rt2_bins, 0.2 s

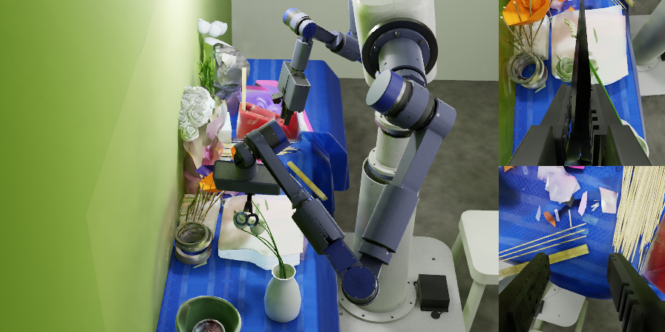R 255 -188 176, 19 13 -97, 27 -96 -7, 33. L 323 318 316, -1 -57 -82, -100 4 -2, 9. Camera 221 1793 1552, 5 -78 -62, -100 -7 0

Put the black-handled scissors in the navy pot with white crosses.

0 130 127 117 117 146 71 150 150 161 118 154 128 113 255
